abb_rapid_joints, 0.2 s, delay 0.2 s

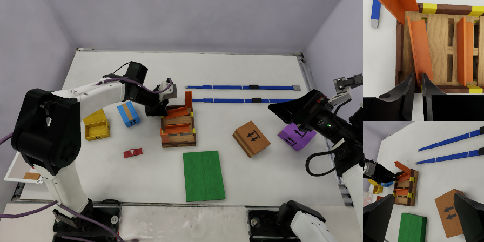R joints -24 57 38 -7 -50 21, 300 -287 215, 83 47 -29, 19 -74 -65, 91. L joints -20 116 78 -29 43 53, 382 76 50, 5 -74 -67, -99 -12 5, 8. Camera 9 3 706, 45 1 -89, 2 -100 -1
T_ROB_R: MoveAbsJ [-24.1,57.5,38.0,-7.4,-49.6,21.5], vmax, fine, tool0;
T_ROB_R: g_MoveTo 90.9;
T_ROB_L: MoveAbsJ [-20.3,116.2,78.0,-28.9,43.4,53.5], vmax, fine, tool0;
T_ROB_L: g_MoveTo 8.3;

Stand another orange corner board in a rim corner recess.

T_ROB_R: g_MoveTo 91.8;
T_ROB_L: MoveAbsJ [-19.9,116.0,77.8,-25.8,44.2,54.5], vmax, fine, tool0;
T_ROB_L: g_MoveTo 7.9;
